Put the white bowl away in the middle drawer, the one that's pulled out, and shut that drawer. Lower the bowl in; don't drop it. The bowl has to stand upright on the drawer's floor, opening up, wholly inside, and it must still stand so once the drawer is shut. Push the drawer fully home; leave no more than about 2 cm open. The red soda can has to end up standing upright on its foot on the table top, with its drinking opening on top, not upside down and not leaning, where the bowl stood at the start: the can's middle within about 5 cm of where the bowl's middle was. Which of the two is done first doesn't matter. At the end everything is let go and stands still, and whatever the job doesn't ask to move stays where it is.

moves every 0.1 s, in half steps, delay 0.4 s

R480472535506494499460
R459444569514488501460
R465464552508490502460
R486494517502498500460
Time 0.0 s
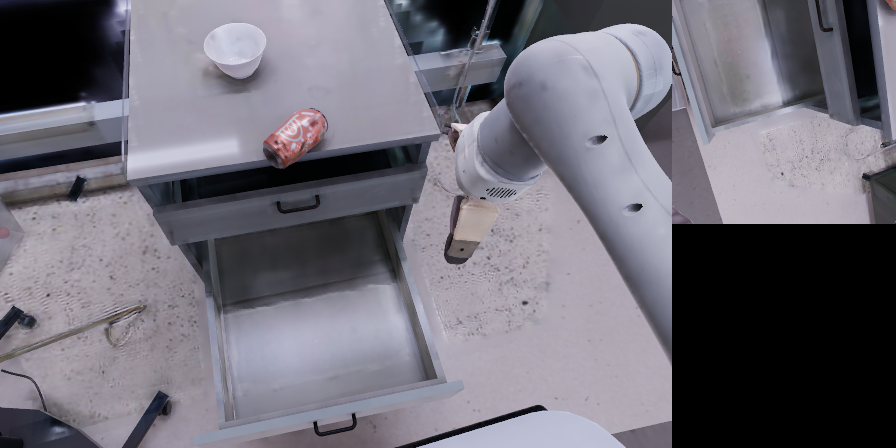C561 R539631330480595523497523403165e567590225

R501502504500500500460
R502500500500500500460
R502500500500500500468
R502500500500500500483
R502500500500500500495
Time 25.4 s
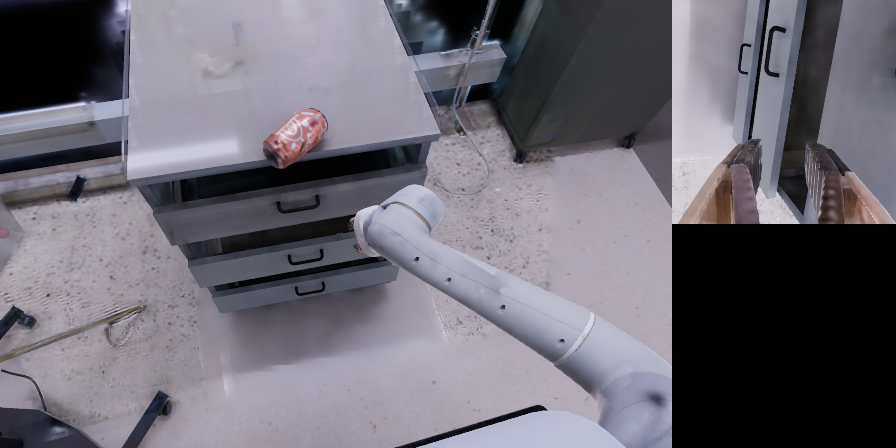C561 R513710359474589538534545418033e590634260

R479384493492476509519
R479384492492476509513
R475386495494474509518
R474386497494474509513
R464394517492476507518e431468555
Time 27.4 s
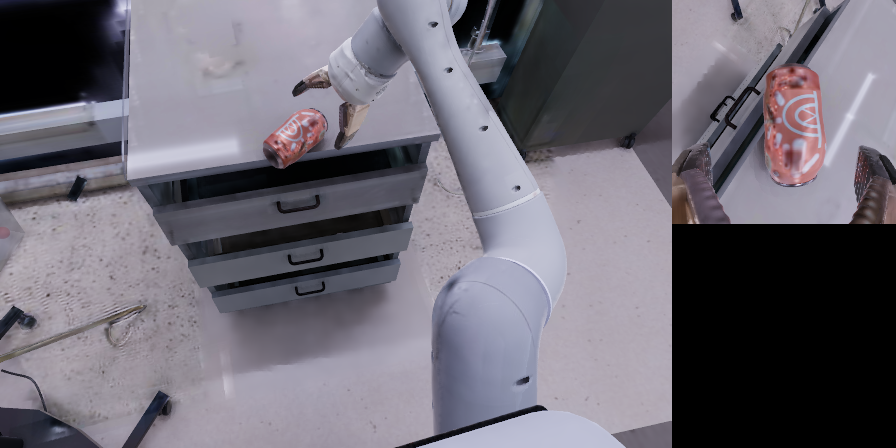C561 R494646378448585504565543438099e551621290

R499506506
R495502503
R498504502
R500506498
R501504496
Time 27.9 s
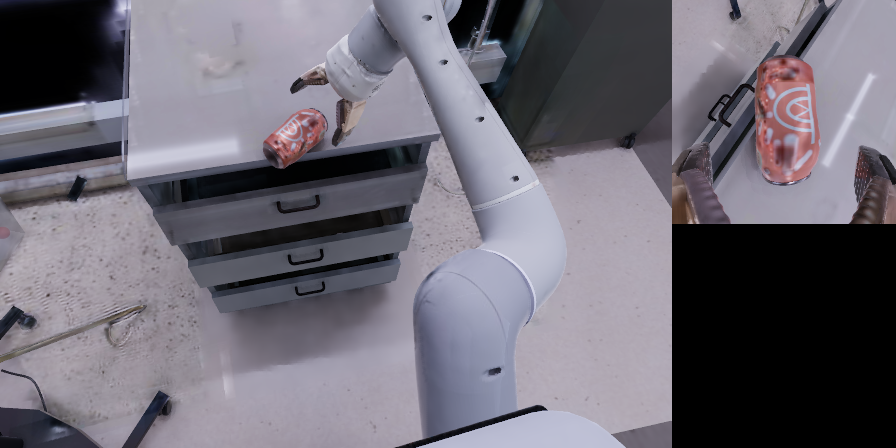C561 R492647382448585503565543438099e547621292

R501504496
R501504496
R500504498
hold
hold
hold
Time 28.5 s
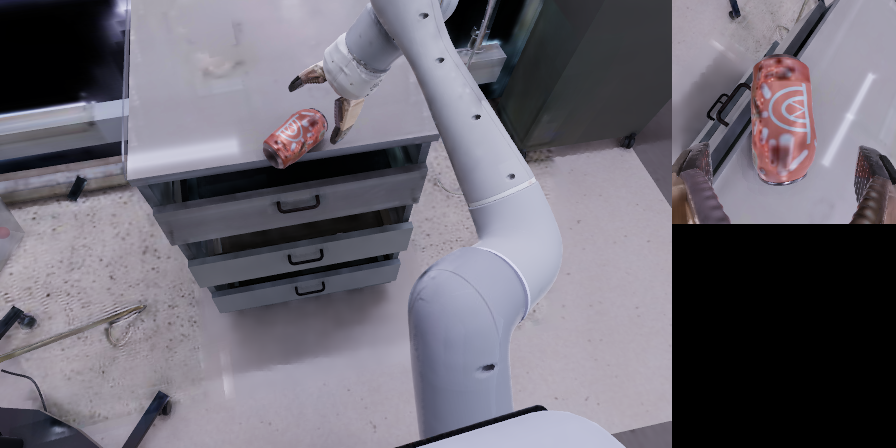C561 R492647382448585503566543438099e546621293

hold
R485526501
R469550502
R464558498
R467552499
R482530500
R490514500e495486493
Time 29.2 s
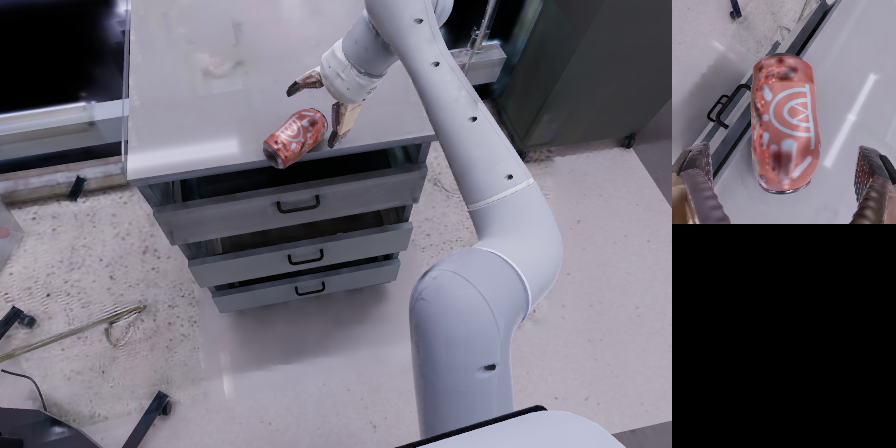C561 R490652382448585503566542437099e546621293

R492512500e493484492
R494504501502500498460
R496496499502500500460
R498494500502500500460
R500494502502500500460
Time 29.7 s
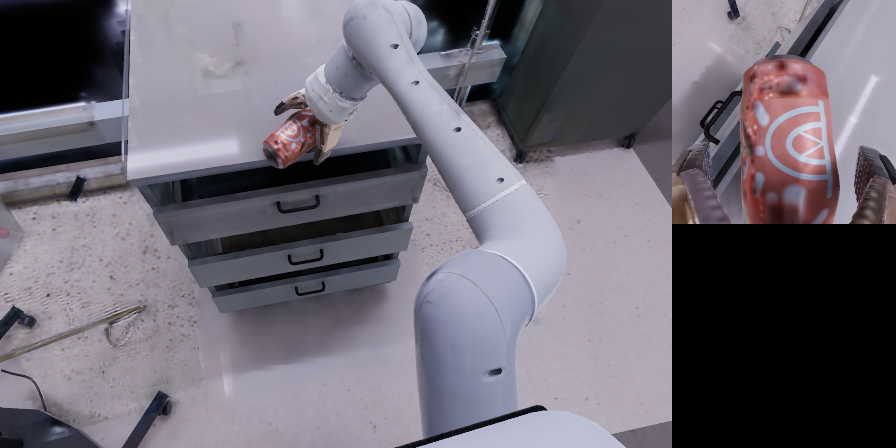C561 R484662382448585502566542437099e547620292

R500494502502500500460
R500494502500500500460
R500496502500500500460
R495462515502500500490
R491426531504500501490
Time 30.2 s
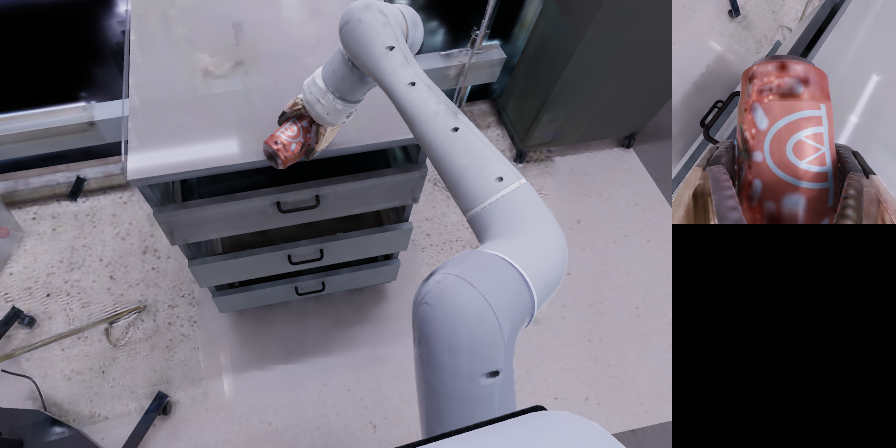C561 R483663382448585502566542438065e546619292

R487448524
R488492510
R498506500
hold
hold
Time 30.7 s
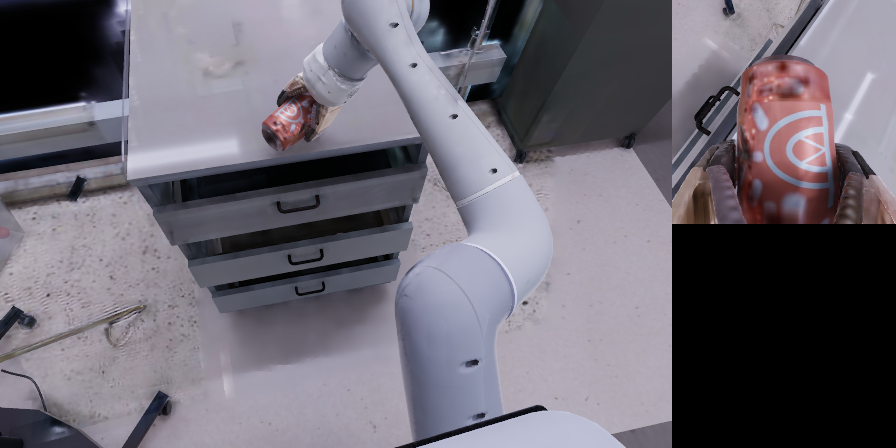C561 R483654385448585504566543438065e543620294

R496498509511496494490
R490496520523492488490
R483488523530490486490
R482488525532488484490
R483486523532488484490
R481488523532488484490
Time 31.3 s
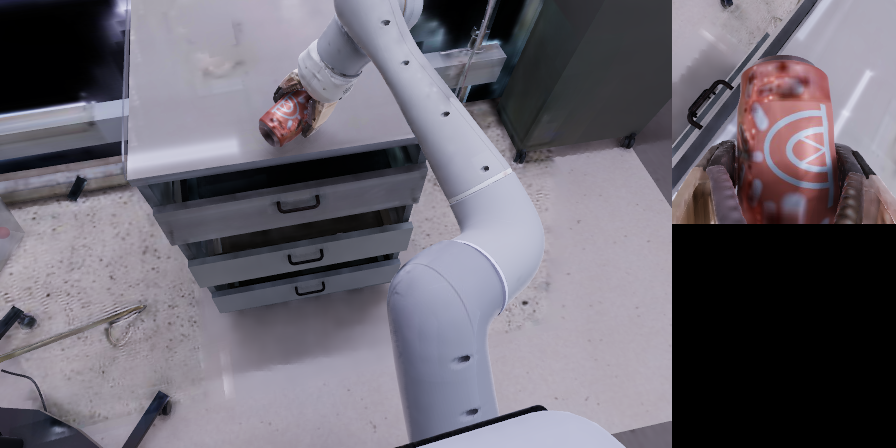C561 R482653388450586508568545442065e540620295

R479488522532488484490
R479488524532488484490
R477488524532488486490
R477488524532488486490
R478490526532488484490
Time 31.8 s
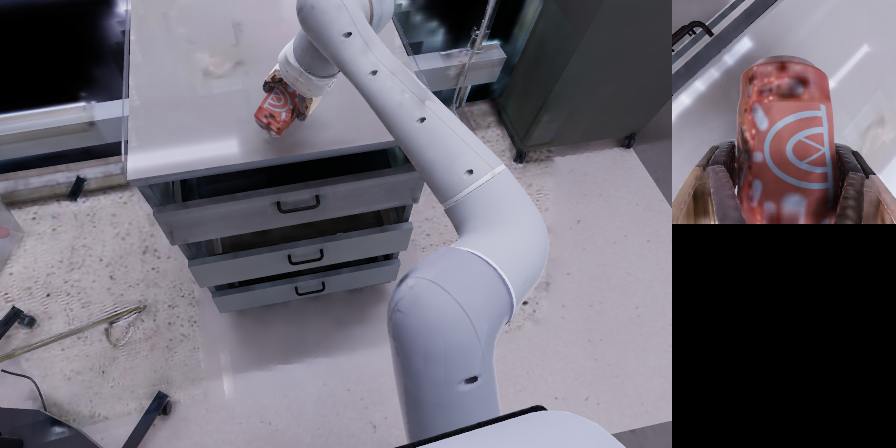C561 R478651396461587529580548463065e539614290

R476490528532488484490
R474490527532488484490
R474492527532488484490
R475492530532488484490
R475494531530488484490
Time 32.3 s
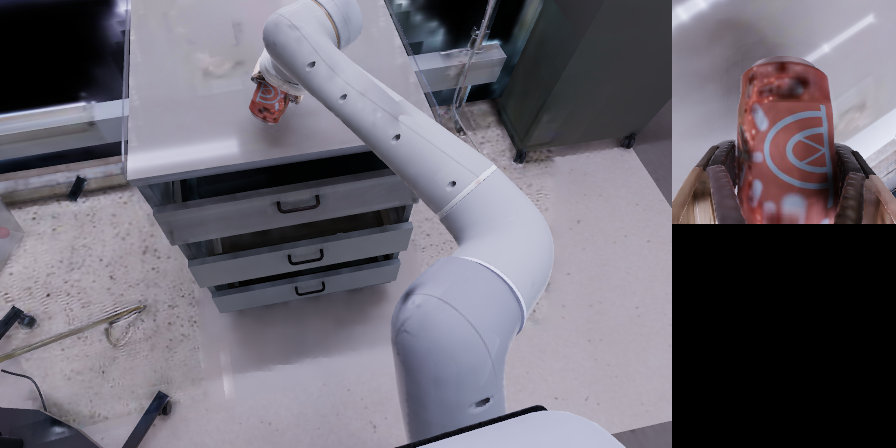C561 R474650404469580551589543485065e539609285

R473496531530488484490
R473498533532488484490
R475496533532488484490
R476498534530488484490
R474500537530490484490
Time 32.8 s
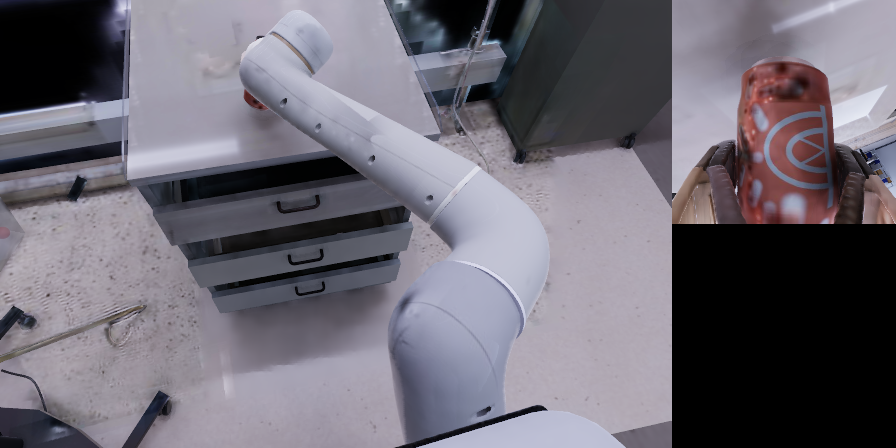C561 R468648413474567570595531506065e537607284

R473506541530490484490
R463508547530488484490
R465510552526490485490
R472510537516494491490
R478516528507498497490
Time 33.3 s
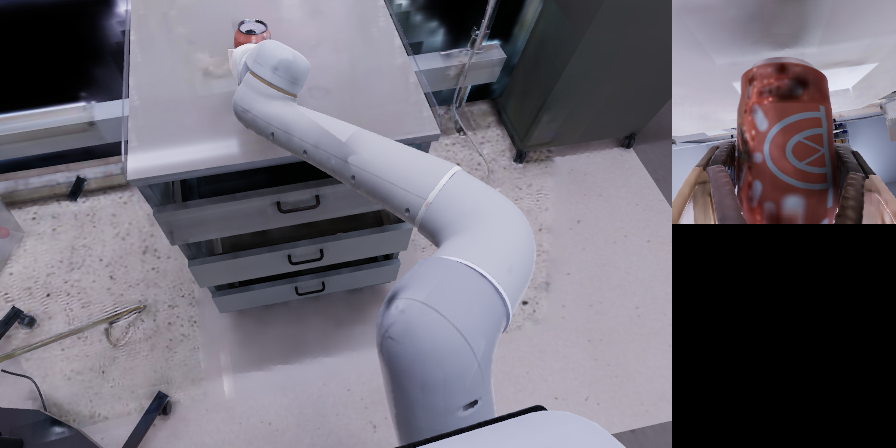C561 R462646423475547585597513522064e534608286

R482518527
R482522525
R485518521500498498490
R488514518
R489512514
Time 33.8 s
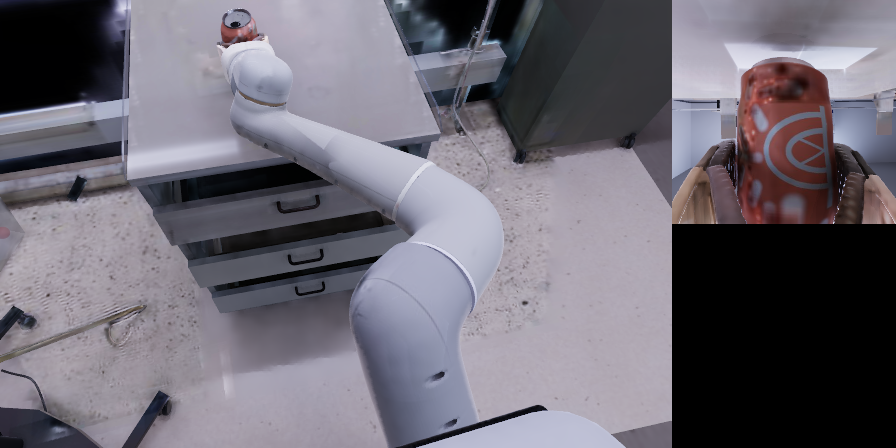C561 R456647432473535590596501528064e528612292

R490510510
R492508509
R494506509
R494504507
R495508503
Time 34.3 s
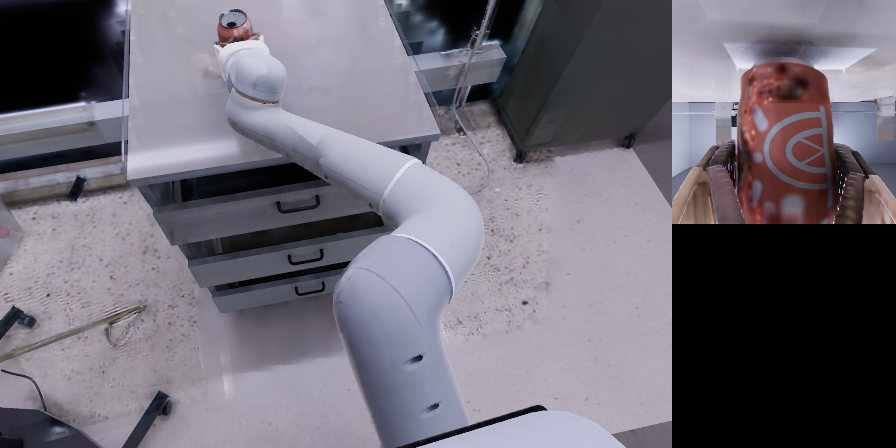C561 R453651437473535590596500529064e524616296

R498510502
R498510500
R498506500
R498504500
R498504500
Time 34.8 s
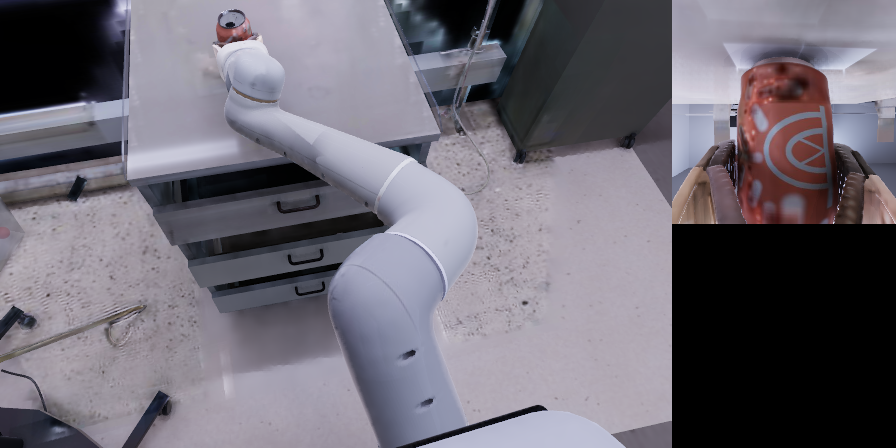C561 R452652438473535590596500529064e523617297

R498504500
R498504500
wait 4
R498502500500500500536
R498502500500500500536
R500500500502500500530
R502494500502500500510
R502496500
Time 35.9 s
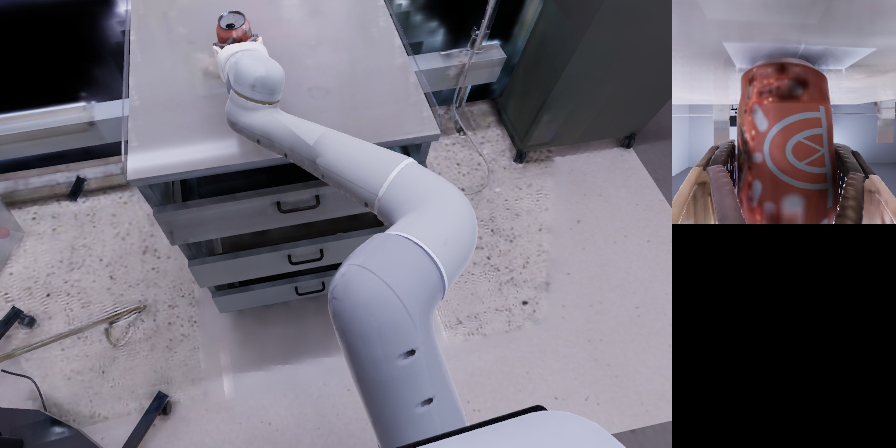C561 R452653438473535590596500529067e523617297

R502494500
R502494500
R502496500
R510486473
R517476446
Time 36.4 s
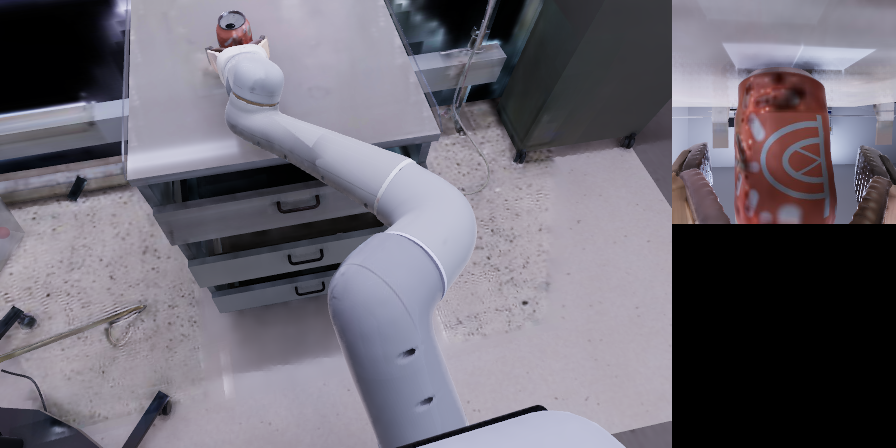C561 R452654438473535590596500529099e523618297

R526464436
R528462436
R524468444
R539454451
R555440454
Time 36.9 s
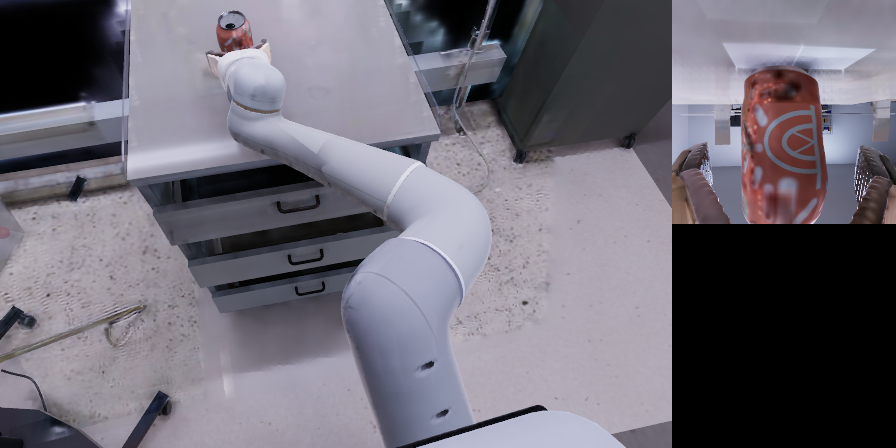C561 R453652433473535590596500529099e526614294

R569424464
R569422472
R570424476
R574426477
R548452488
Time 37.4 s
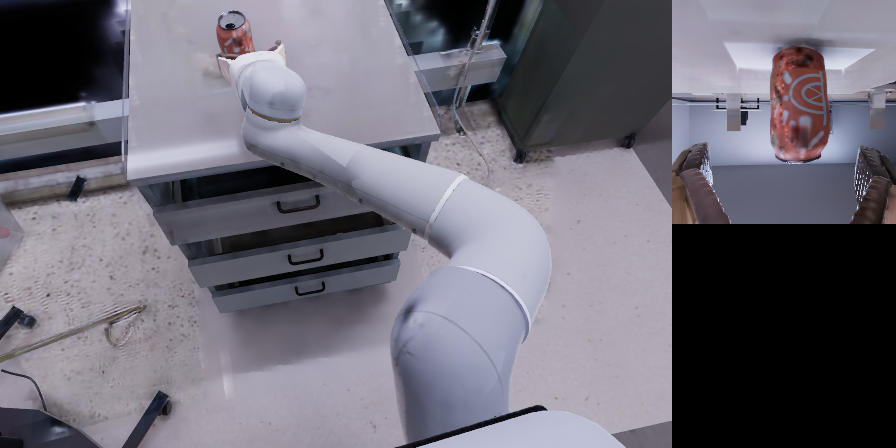C561 R464640419473535590596500529099e538605280

R519480496
hold
hold
hold
hold
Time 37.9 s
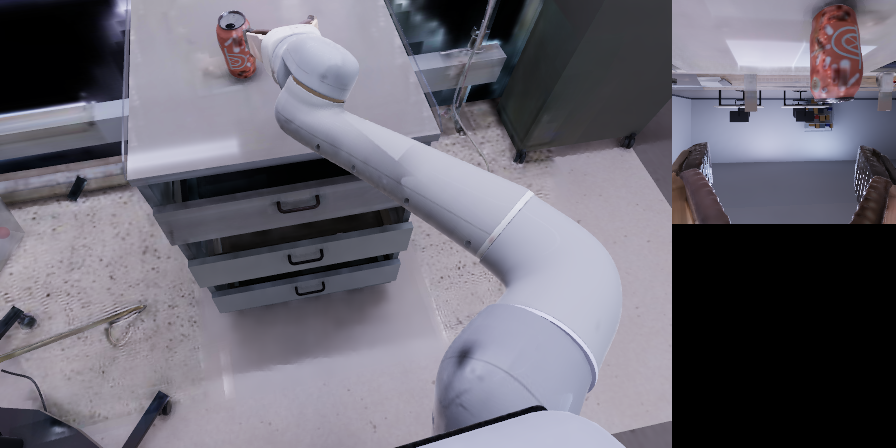C561 R478625414473534590596500529099e546599270

hold
hold
hold
hold
hold
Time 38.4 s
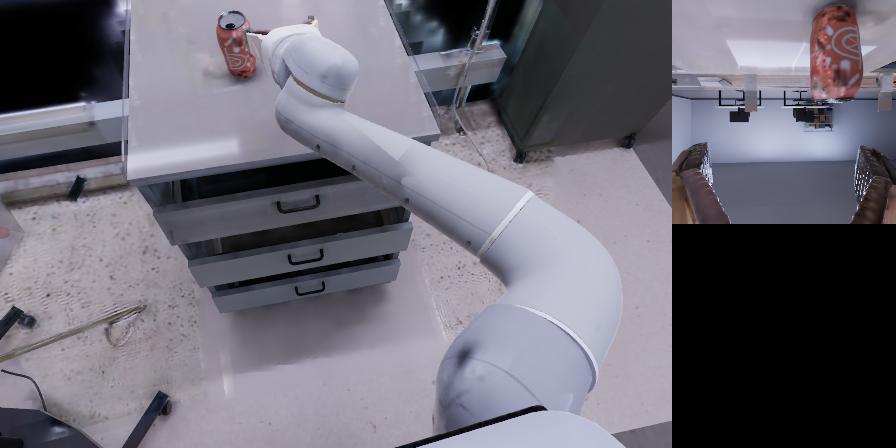C561 R478625414473534590596500529099e546599270

hold
hold
hold
hold
hold
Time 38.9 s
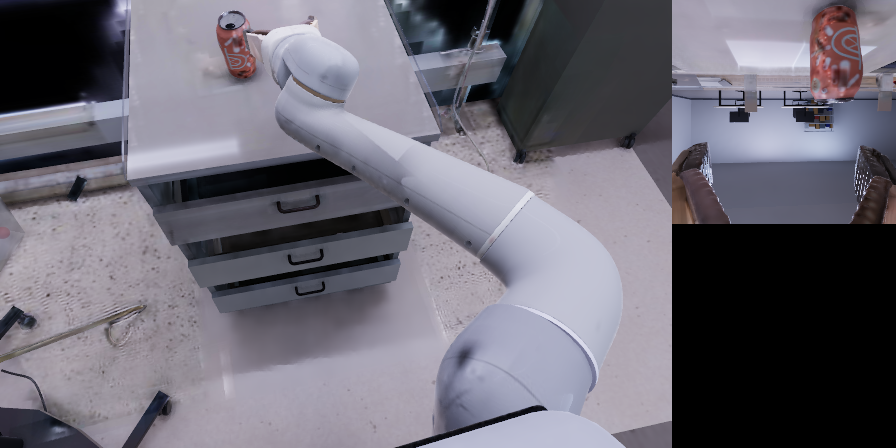C561 R478625414473534590596500529099e546599270

done
